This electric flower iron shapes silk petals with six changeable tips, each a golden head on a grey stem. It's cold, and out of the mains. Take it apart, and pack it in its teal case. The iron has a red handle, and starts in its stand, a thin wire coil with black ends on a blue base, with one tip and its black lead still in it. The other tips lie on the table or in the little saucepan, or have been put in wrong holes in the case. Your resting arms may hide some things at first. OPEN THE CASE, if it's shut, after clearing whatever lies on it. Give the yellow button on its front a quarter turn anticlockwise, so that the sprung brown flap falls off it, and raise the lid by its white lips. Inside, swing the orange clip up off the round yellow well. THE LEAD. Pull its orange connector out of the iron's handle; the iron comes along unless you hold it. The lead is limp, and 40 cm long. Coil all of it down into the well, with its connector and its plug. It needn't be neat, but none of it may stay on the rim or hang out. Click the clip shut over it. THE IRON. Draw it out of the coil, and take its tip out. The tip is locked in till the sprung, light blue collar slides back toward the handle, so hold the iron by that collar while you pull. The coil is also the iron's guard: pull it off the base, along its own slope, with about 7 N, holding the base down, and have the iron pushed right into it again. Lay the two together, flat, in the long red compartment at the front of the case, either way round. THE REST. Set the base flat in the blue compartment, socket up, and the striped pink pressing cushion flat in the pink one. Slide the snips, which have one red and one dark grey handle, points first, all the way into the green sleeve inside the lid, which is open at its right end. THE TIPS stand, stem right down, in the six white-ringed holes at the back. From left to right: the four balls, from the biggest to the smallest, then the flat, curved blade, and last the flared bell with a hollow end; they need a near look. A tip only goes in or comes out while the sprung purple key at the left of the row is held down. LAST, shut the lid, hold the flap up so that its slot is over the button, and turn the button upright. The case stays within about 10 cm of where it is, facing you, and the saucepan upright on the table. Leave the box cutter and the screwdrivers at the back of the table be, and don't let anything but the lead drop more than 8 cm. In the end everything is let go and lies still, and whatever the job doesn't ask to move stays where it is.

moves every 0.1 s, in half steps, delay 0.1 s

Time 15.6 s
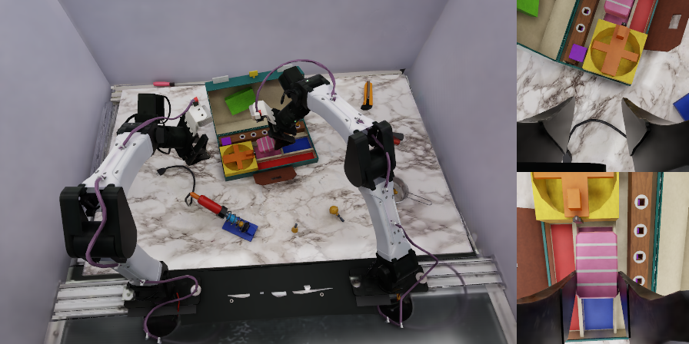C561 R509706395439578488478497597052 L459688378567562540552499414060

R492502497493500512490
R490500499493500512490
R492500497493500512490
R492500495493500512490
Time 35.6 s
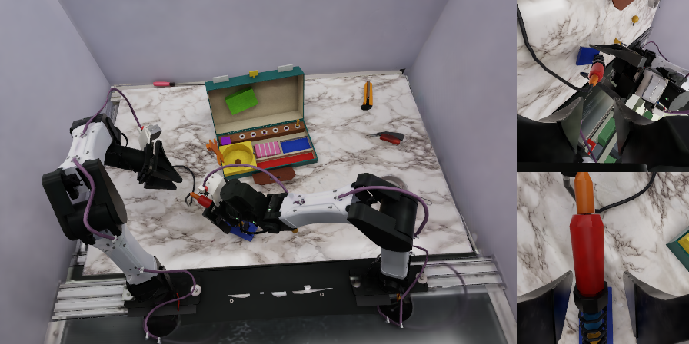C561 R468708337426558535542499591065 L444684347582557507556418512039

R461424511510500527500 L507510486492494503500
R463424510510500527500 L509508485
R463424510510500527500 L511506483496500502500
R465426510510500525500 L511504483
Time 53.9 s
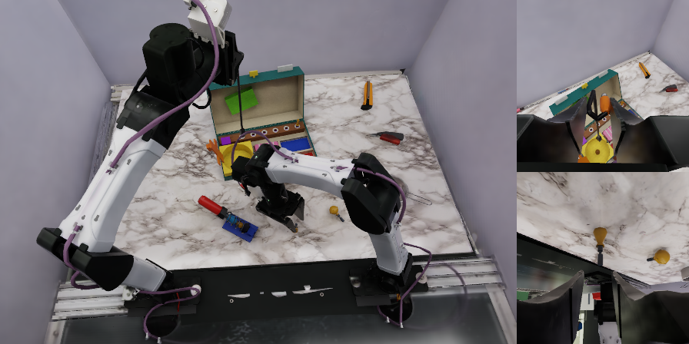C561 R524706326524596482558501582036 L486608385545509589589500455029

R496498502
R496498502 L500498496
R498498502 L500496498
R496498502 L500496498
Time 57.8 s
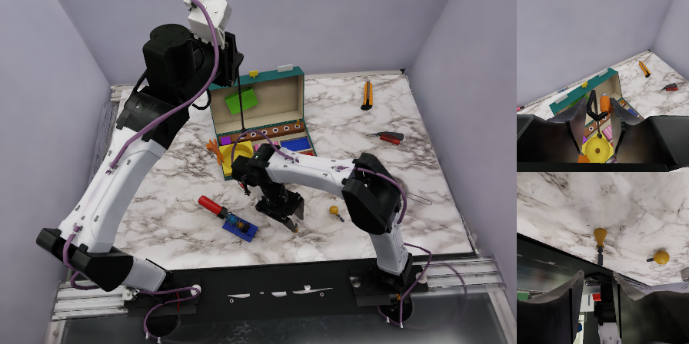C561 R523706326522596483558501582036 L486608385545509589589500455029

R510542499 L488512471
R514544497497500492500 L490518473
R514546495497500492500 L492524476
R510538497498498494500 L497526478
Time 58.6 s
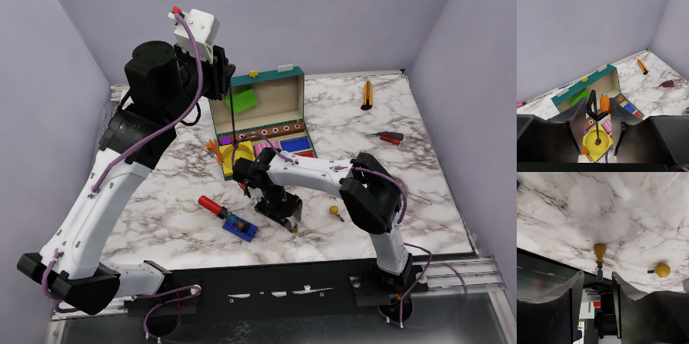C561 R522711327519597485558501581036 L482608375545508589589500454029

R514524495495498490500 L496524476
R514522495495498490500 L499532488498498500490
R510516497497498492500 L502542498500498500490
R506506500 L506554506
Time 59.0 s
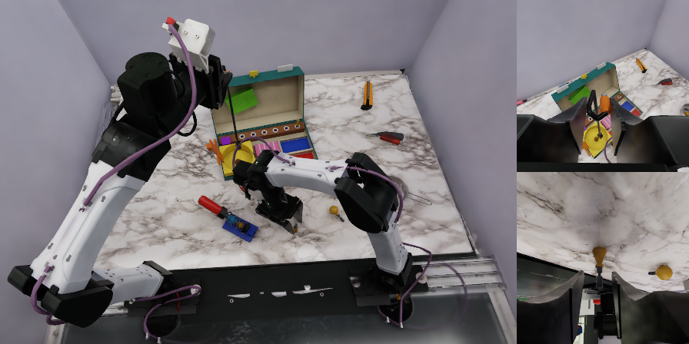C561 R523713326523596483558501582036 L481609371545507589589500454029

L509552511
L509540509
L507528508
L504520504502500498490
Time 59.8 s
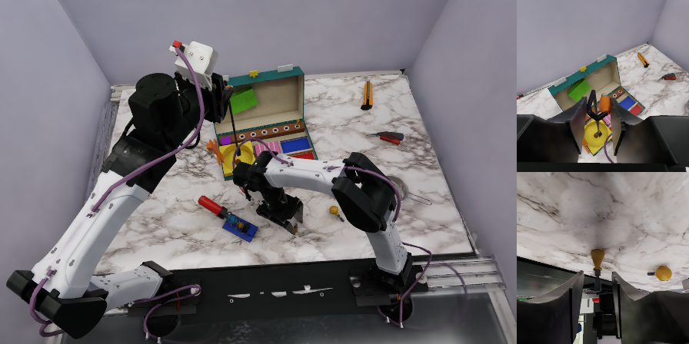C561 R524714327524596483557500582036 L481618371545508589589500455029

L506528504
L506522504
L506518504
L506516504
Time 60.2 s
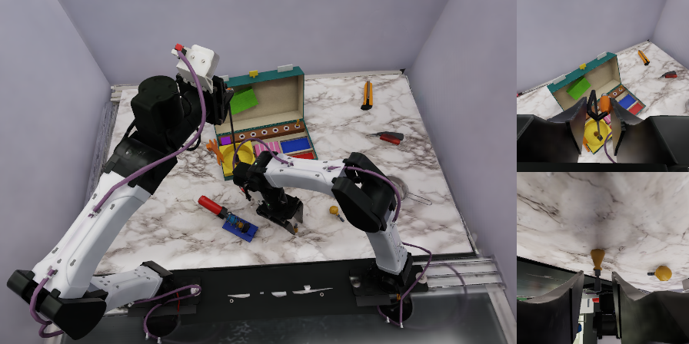C561 R524714327524596483557500582036 L481620371545509589589500455029

L506516504
L506514504
L504514504
L502508504
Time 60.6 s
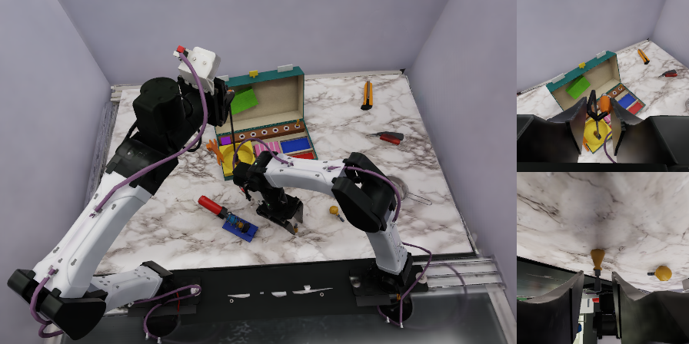C561 R524714327524596483557500582036 L481622371546510588589500454029

L500502504
hold
hold
hold
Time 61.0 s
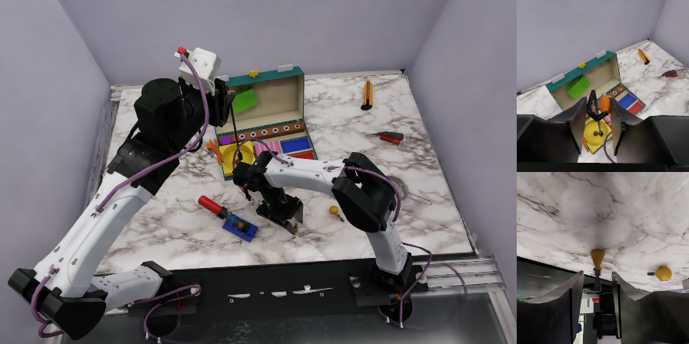C561 R524714327524596483557500582036 L481622371545510589589500455029

hold
hold
hold
hold
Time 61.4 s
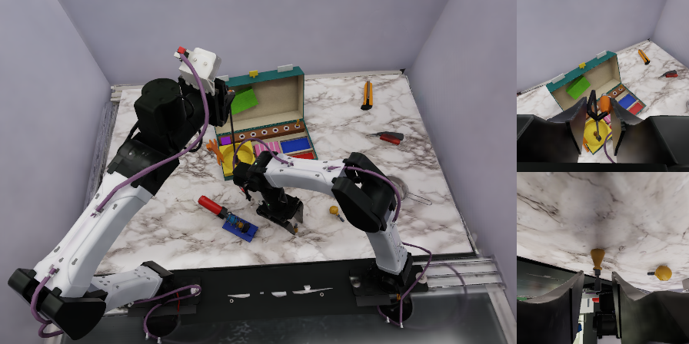C561 R524714326524596483557500582036 L481622371545510589589500455029

hold
hold
hold
hold
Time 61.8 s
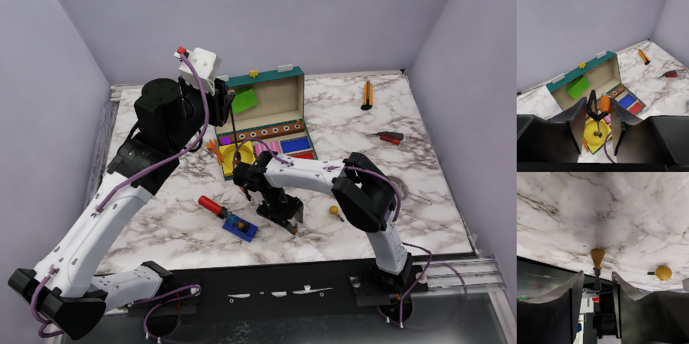C561 R524714326524596483557500582036 L481622371545510589589500455029

hold
hold
hold
hold
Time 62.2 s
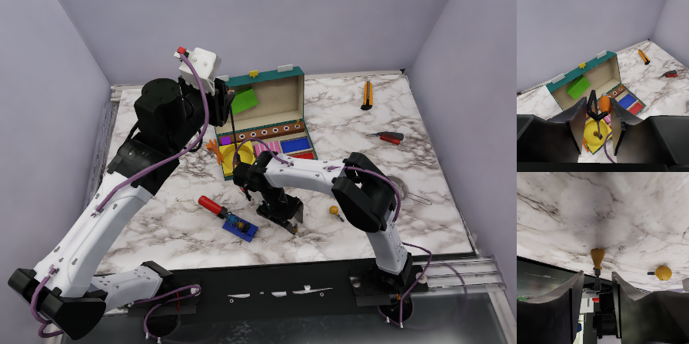C561 R524714326524596483557500582036 L481622371545510589589500455029

hold
hold
hold
hold
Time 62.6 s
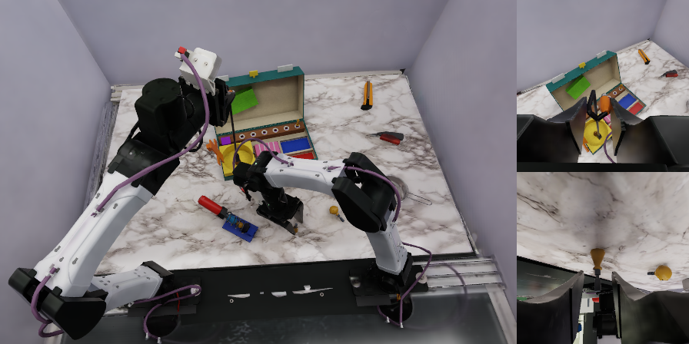C561 R524714326524596483557500582036 L481622371545510589589500455029

hold
hold
hold
hold
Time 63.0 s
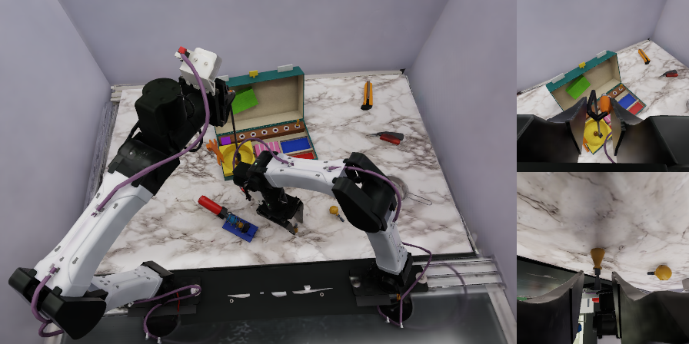C561 R524714326524596483557500582036 L482622371545510589589500455029

hold
hold
hold
hold
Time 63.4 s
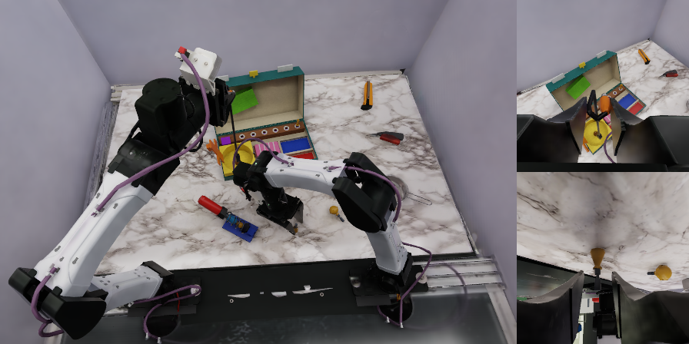C561 R524714326524596483557500582036 L482622371545510589589500455029

hold
R500502500500502500464 L511522509492494503490
R500502500500502500464 L519546519484488507490
R500500500500500500477 L530564530479494509490
R500502498500500502494 L531568538477502512490
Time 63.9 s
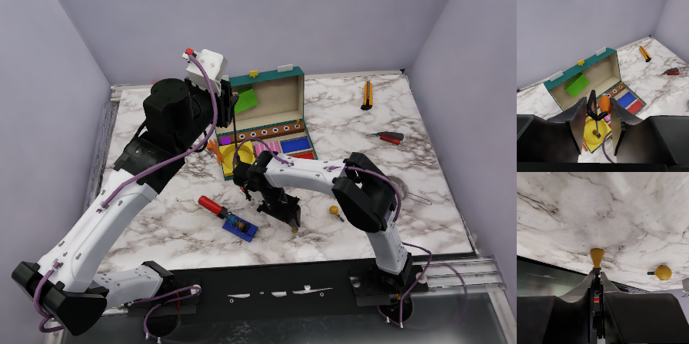C561 R524714326524596483557500582007 L484626373544514589589501455029

R500500498500500502494 L509558542479504509490
R498500500500500502494 L493544541480504507490
R494500502 L472540532482504507490
R494502502 L458542525481502509490
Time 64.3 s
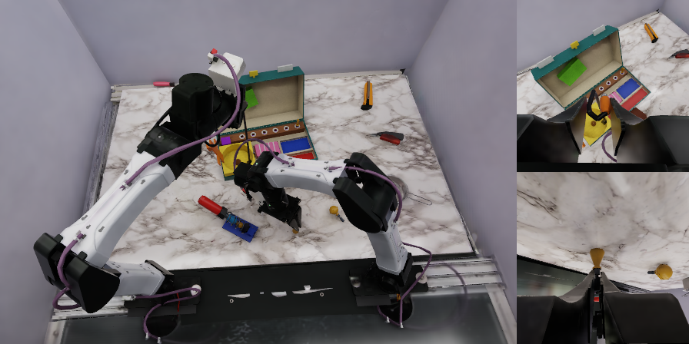C561 R525714326525595483557500582007 L487638379543528586589501455029

R500474506502500500494 L452554505479502509490
R509444509504500498494 L451556493479500511490
R510436525514506507494 L458558477479496509490
R511436541525510518494 L462568464477492512490
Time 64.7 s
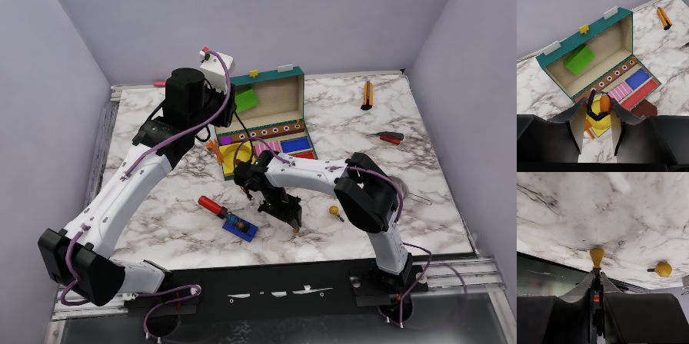C561 R525711326524596484557500582007 L480645382539538584590500457029

R526456558536514524494 L477574453475492512490
R536478568542516523494 L491566448477492510490
R539500576544518523494 L511556457480492507490
R531510582546516525494 L534554464480496507490
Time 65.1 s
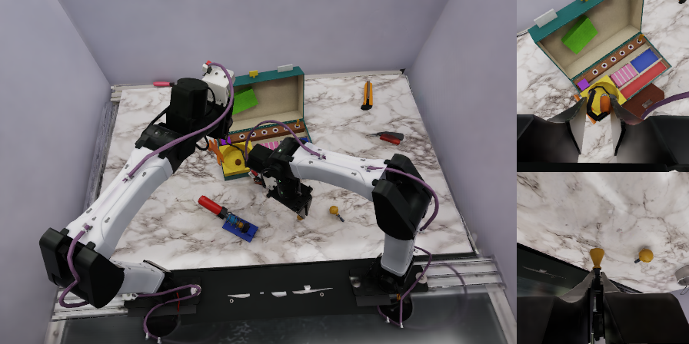C561 R529703333511599497563495577007 L478656378535549580591501459029

R528510588548516527494 L545560483478498507490
R524506593550516529494 L548570503477500510490
R522502597552514529494 L542578527473502512490
R520500599552514529494 L535566542475506512490
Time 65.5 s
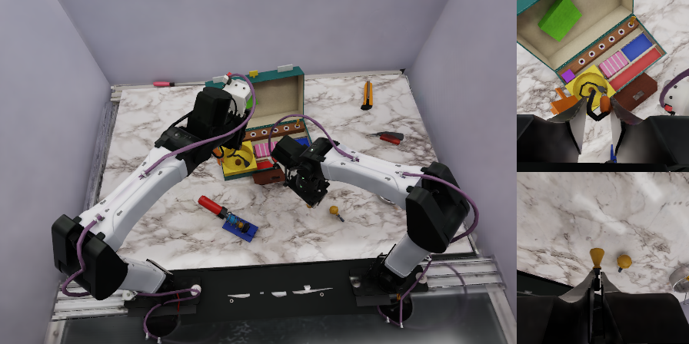C561 R537703341500599514572490569007 L486665375535559573590500457029

R520498599552514529494 L515548551479506509490
R521496601554514529494 L498544554481506509490
R521494601554514529494 L473546546481506509490
R519490603556514530494 L451550541481504509490
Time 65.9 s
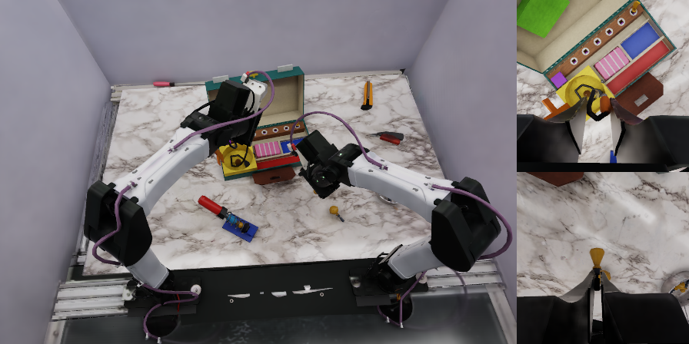C561 R544704351490593534580487559007 L491675383532568565589501455029

R519486605556514530494 L439552520481502509490
R519480607558514530494 L438550504481500509490
R519476609558512532494 L449552481479498509490
R517474607560512534494 L455560463477494510490
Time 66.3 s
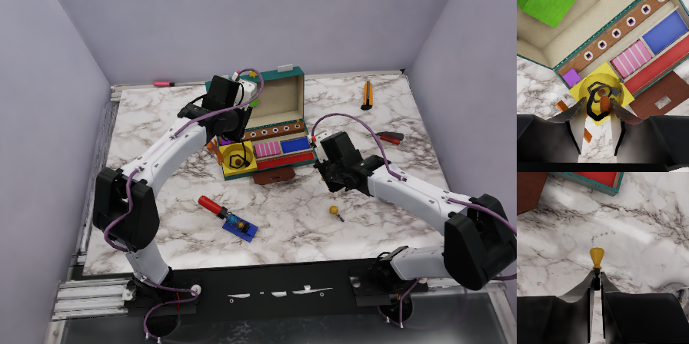C561 R552705361484583554587485548007 L482682388528575561591501458029

R515474607560510534494 L472578442473494512490
R513472607562510536494 L483588429467492512490
R511470608564510536494 L514578439471494510490
R513470607566510536494 L541566457476496508490
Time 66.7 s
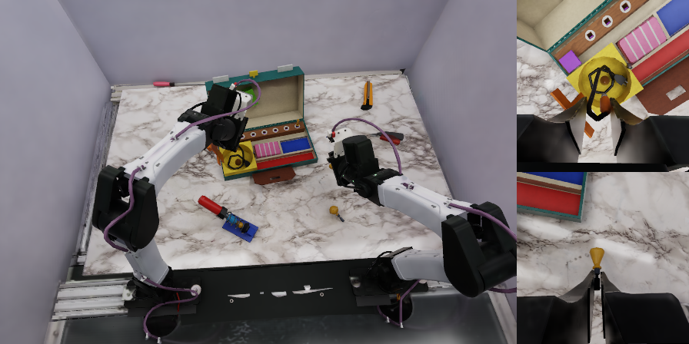C561 R559707371481567571593488536007 L479691383523581553591501459029

R515478603566510534494 L547566483484500505490
R516480599566510534494 L534564506492500503490
R512468597570510536494 L520546535508490497490
R508450596575510537494 L522528557521484491490
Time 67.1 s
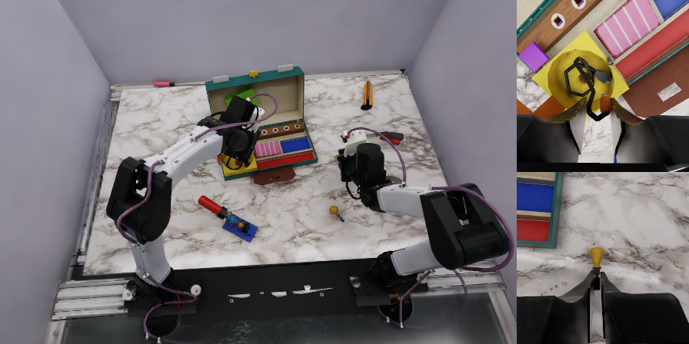C561 R565713380481550584596492526007 L487702379522586546590500457029

R503456576560506530494 L517528553523482488490
R502466554546504523494 L513536539519482491490
R500476534533502514494 L508540524512486495490
R495478522525500510494 L503542508504490498490
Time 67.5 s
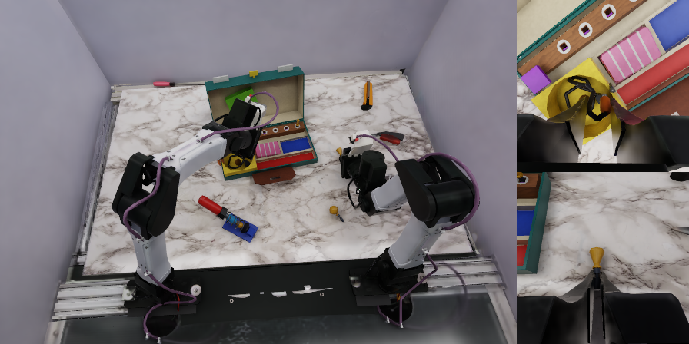C561 R567716388482534592598498520007 L489705387523579556593500463029

R495482516519498509494 L498540498500494500490
R495482514516498507494 L493542490496496502490
R495484514514498507494 L491546487494496504490
R495488512512498507494 L491550485492496505490
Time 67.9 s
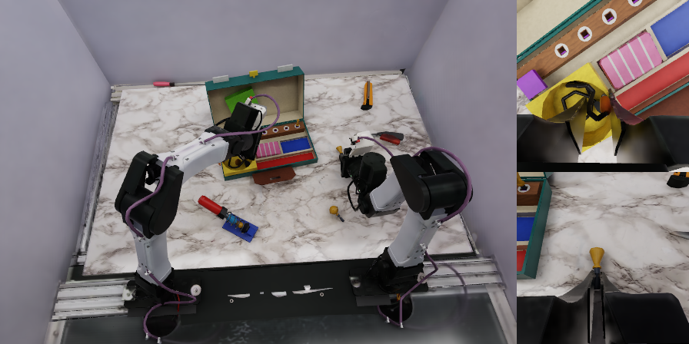C561 R567716389481530594598498520007 L490707388523578558593500464029

R495494510512498505494 L491548485492496505490
R497498510512500505494 L491548487492496505490
R497498510512500505494 L491548487492496505490
R497498510510500505494 L491548487492496503490
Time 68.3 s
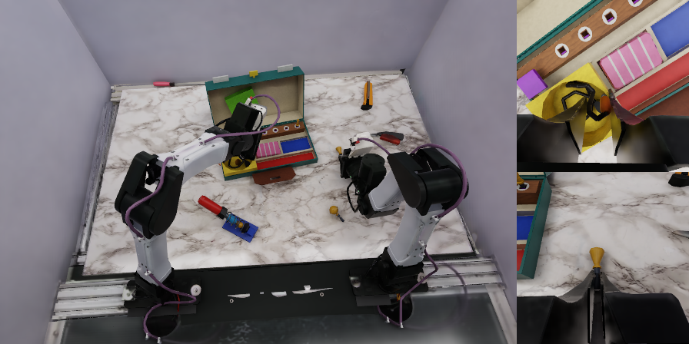C561 R567717389481529594598498520007 L490707388522578559594500465029

R497498508510500505494 L491548487492498503490
R497500508508500505494 L491548487492498503490
R496498506508500505494 L491548487490498505490
R496498506506500504494 L491548487490498505490
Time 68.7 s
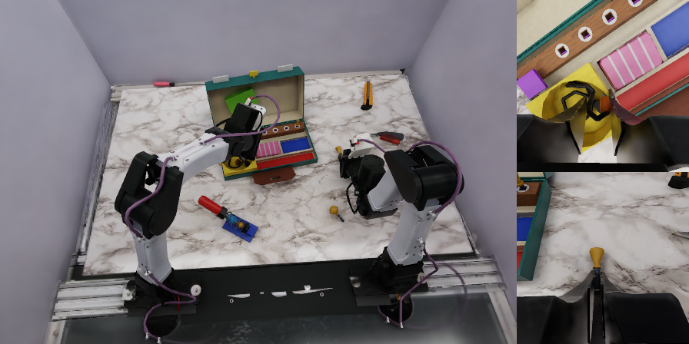C561 R567717390481527594598498520007 L490707388522578559594500465029

R498500504506500504494 L491548487490498505490
R498500504504500504494 L491548487490498503490
R498500504506500504494 L491548487490498505490
R498500504 L491548487490498505490
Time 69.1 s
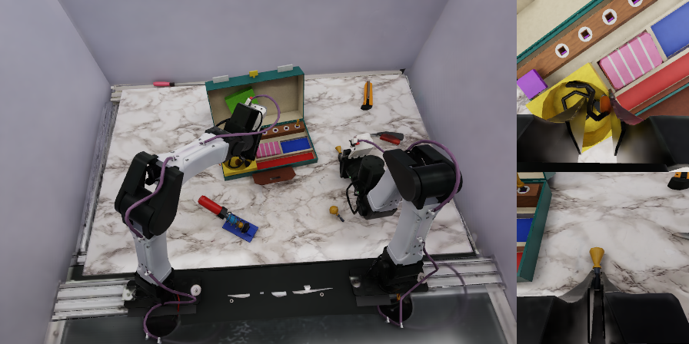C561 R567717390481526595598499520007 L490707388522578559594500465029

R498498502 L491548487490498505490
L491548487490498505490
L491548487490498505490
L491548487490498505490
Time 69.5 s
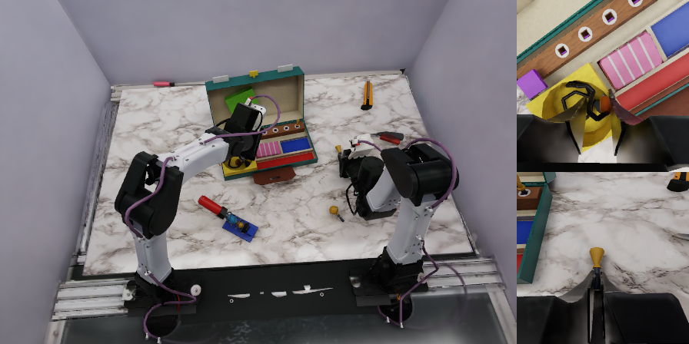C561 R567717390481524595598499520007 L490707388522578559594500465029

L491548487490498505490
L491548487490498505490
R500500500 L500500500500500500490
hold
hold
hold
hold
hold
hold
hold
hold
hold
L500500500
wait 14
R500500500500500500524 L494496502
R500500500500500500524 L488492503
R500500500500500500521 L480492505
L472492508
L470494508502500500490
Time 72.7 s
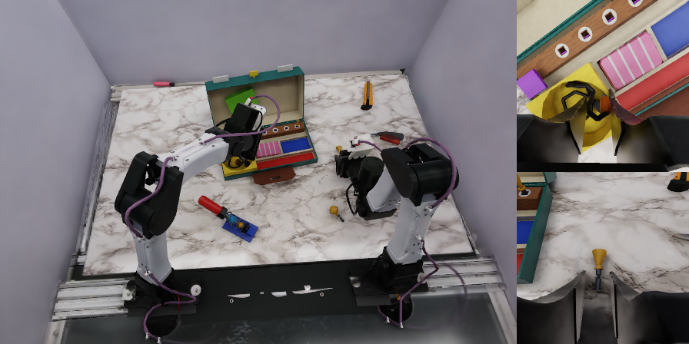C561 R567717390480524595598500520030 L490707388522578559594500465029

L465498510
R497498486488498497500 L465506510
R494496472478498495500 L465514510
R475482456480488493500 L467520510504496504490
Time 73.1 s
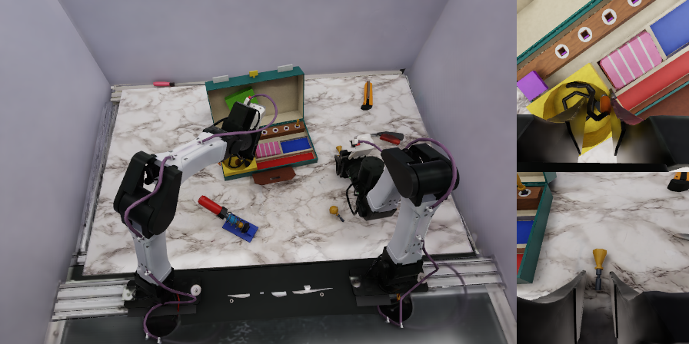C561 R567717390481526595598500520030 L489707388525578558593498463029

R458468445486480495500 L470524506
R446472441490476495500 L482522503
R435486432490472495500 L486526503
R433494428491472493500 L486530501
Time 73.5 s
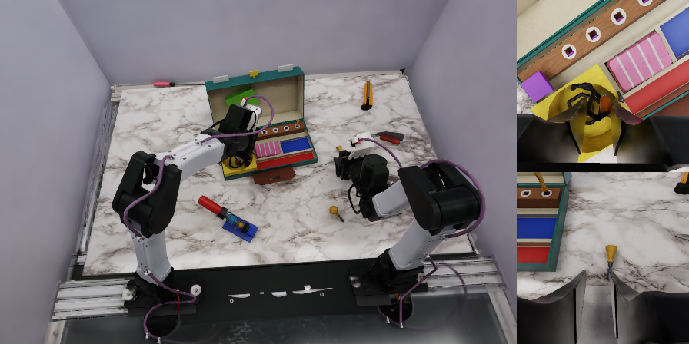C561 R563711384475529592597500526030 L487708389524576560593499464029

R441502432493476492500 L486532499
R441504432493476492520 L484530497
R443502432493476492520 L486524499
R448500435493478492514 L486520499
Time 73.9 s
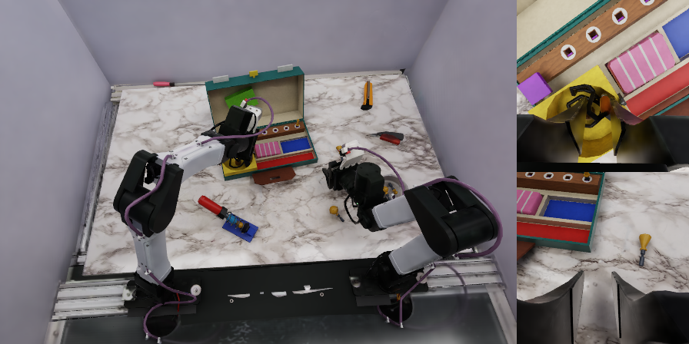C561 R553710373463533587592500539042 L487710389524576560593499464029

R448498433495478492500 L486520499
R448502433495480490500 L486520499
R452508435493482490500 L486520497
R452504435493482490500 L488518499
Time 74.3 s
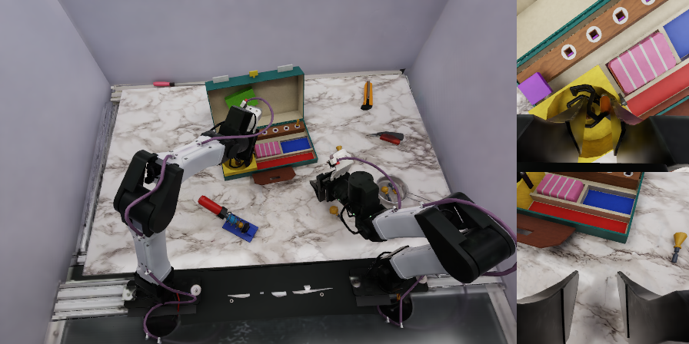C561 R543709363451534580585500552050 L487710389523576561593500465029

R452502437493484492500 L490516499
R456502439495484492500 L492514499
R454502437495484492500 L492514499
R454502437496484494500 L492514499
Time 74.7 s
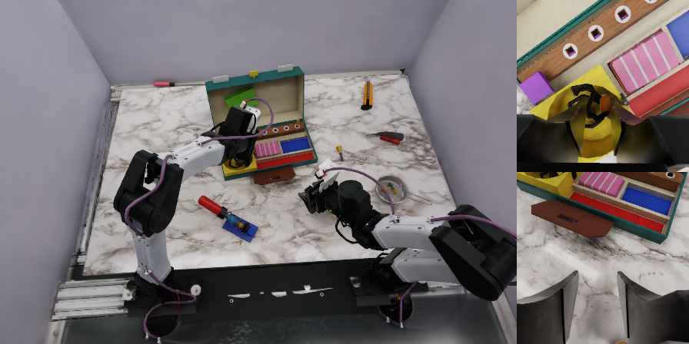C561 R533708353442536573577498563050 L487711389523576561594500465029

R454500439496484494500 L492514499
R450496439496482496500 L492514499
R446492441496482496500 L492514499
R442486446498482498500 L492514499
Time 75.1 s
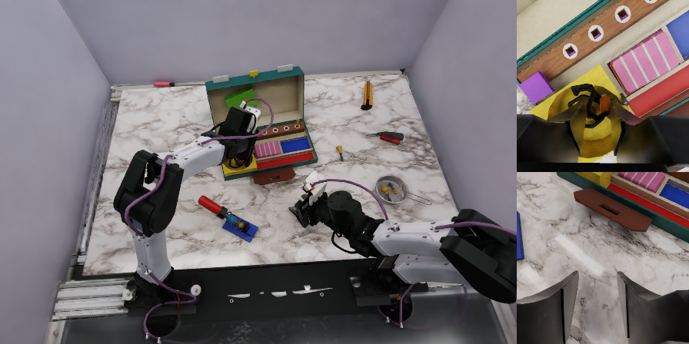C561 R525709342433540563568498573050 L487711389523576561594500465029

R436476446500482500500 L492514499
R433472448500482502500 L492514499
R435474448500482502500 L492514499
R441480452498482502500 L492514499
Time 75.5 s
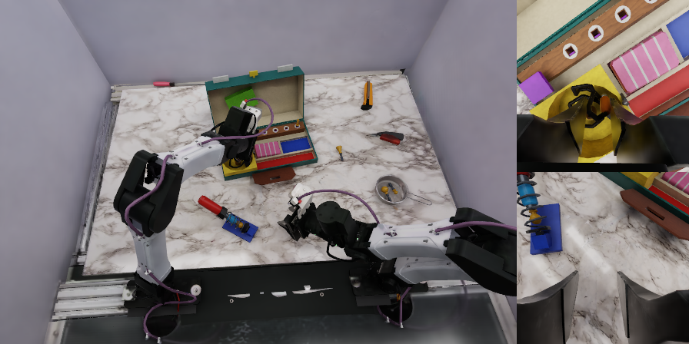C561 R515708332425541552557499582050 L487711389523576561594500465029

R449484459498486500500 L492514499
R456484465500488500500 L492514499
R458482471500490502500 L492514499
R471482482 L492514499
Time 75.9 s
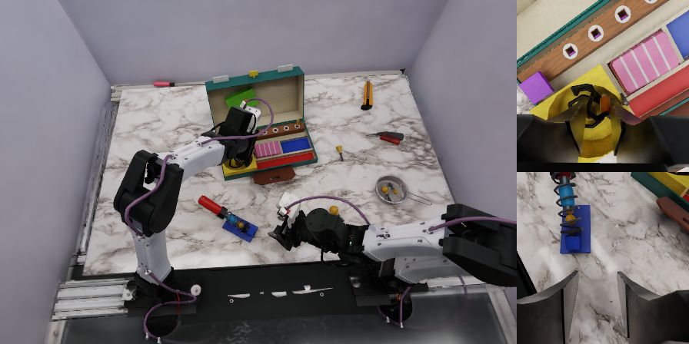C561 R508707325421542543548500588050 L487711389523576561594500465029

R475482488502498502500 L492514499
R475480490502498504500 L492514499
R471478490502496504500 L492514499
R473478490 L492514499
